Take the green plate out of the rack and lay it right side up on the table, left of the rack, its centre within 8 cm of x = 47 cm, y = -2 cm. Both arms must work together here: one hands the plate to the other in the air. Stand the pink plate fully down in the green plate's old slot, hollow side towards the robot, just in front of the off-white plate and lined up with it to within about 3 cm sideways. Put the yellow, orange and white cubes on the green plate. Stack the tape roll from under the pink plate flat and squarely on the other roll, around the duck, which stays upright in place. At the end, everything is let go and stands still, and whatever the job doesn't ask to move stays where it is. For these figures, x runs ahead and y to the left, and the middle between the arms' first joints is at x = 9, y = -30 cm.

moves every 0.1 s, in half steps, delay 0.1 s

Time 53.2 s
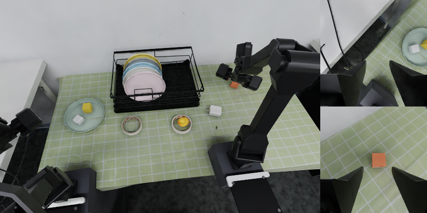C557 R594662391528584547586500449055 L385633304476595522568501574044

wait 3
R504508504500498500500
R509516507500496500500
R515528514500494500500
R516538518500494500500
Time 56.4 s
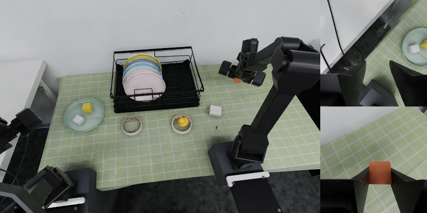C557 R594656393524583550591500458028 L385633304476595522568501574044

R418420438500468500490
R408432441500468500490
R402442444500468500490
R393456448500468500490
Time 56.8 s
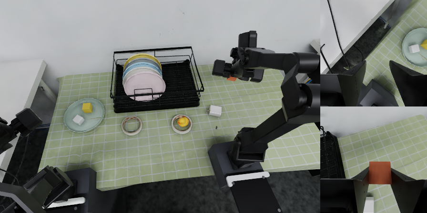C557 R578641381512583554598500479028 L385633304476595522568501574044

R389462449500468500490
R385470453500468500490
R384476457500468500490
R382484460500468500490
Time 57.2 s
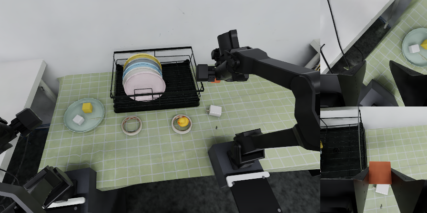C557 R555633372499584555600500502028 L385633304476595522568501574044

R380488462500470502490
R377492464500470502490
R375498466500470500490
R373500467500468500490
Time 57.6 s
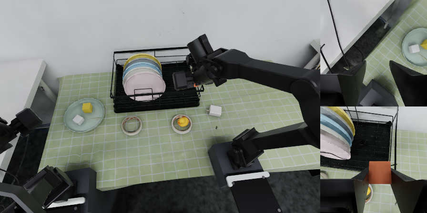C557 R531631364487584553597500524028 L385633304476594522568501574044

R375502470500470500490
R377500470500470502490
R375502470500470500490
R375500470500470500490
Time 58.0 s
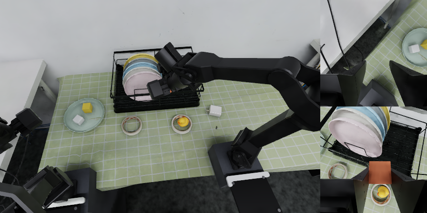C557 R506632358476584549590500544028 L385633304476594522568501574044

R375500470500468500490
R375498468502468500490
R375500468502468500490
R375500470500468502490
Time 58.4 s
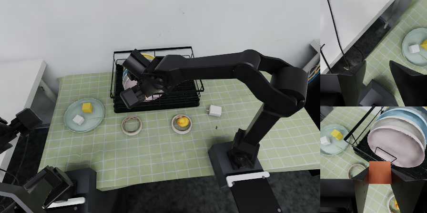C557 R480633352466584543578499563028 L385633304476594522568501574044

R375502470500470502490
R375506470500468500490
R378512472502468500490
R380518476502466500490
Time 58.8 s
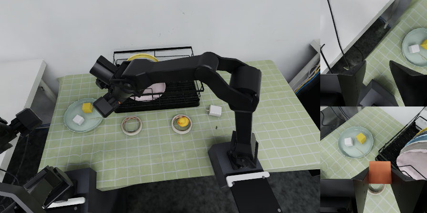C557 R455634346457583535562500578028 L385633304476594522568501574044

R380522478500464500490
R385538483500462500490
R392548490502462500490
R411566500502464500490
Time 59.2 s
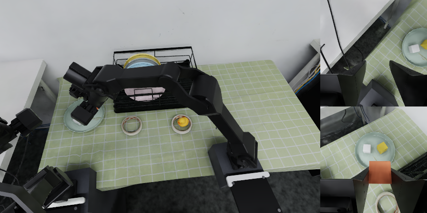C557 R432641342450584523541500591028 L385633304476595522568501574044

R429576508500466500490
R456574513500474500490
R478566520502482500490
R492546515502488500490
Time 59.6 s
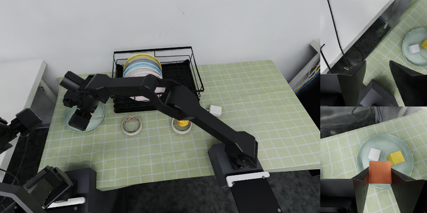C557 R420657344447584511521500598028 L385633304476595522568501574044

R495528511500494500490
R498512504
hold
hold
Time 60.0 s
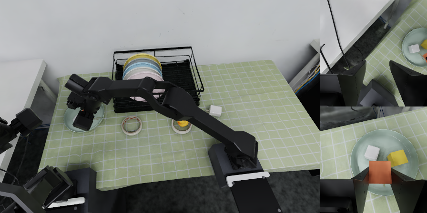C557 R420662346446584509517500599028 L385633304476595522568501574044

hold
R500512498
R500524496500498502490
R500540498
R500550500
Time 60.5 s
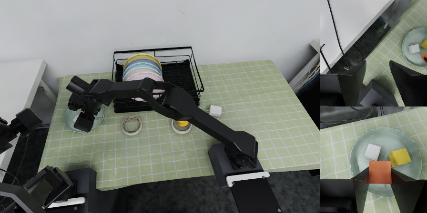C557 R420665345445583509517500599028 L385633304476595522568501574044

R502544502
R502532502
R500518500500500498519
R500506500502500500519
